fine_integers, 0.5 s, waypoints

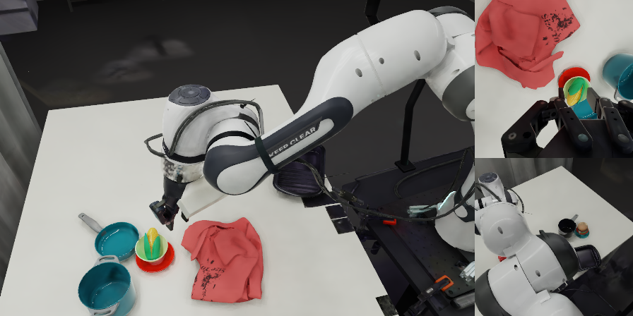R 727 -191 167, 17 -3 -99, 92 37 14, 40. Camera 786 352 866, -26 -68 -69, -93 36 0
72652,-19085,16686,16771,24675,997,4048

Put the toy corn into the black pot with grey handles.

78952,-22699,8152,22409,18828,115,4047
